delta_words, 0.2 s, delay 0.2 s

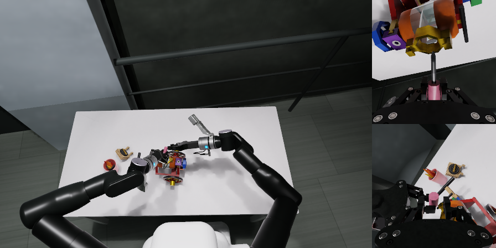R -65 1033 415, -93 37 5, 32 74 58, 27. L -103 1053 394, 30 77 56, -90 2 44, 15. Camera 1277, 0 89 46, 100 0 0

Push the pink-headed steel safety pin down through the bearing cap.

R left 14 down 3 near 2 tipaway 1 ccw 1 close 1 L right 0 tipaway 0 close 15
